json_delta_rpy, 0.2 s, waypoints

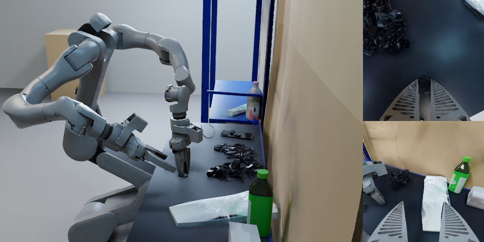R 359 -488 190, 74 35 -57, 42 -91 0, 93. L 390 -220 17, 8 -6 -100, -46 -89 1, 26. Camera 536 -1769 813, -9 93 -34, 99 10 0

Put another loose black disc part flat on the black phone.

{"right": {"position": {"x": 0.0, "y": 0.2, "z": -0.1}, "rotation": {"roll": -0.1, "pitch": 0.0, "yaw": 0.0}, "grip": 0.78}, "left": {"position": {"x": 4.8, "y": 9.9, "z": 30.7}, "rotation": {"roll": 0.1, "pitch": -0.1, "yaw": 0.1}, "grip": 0.16}}
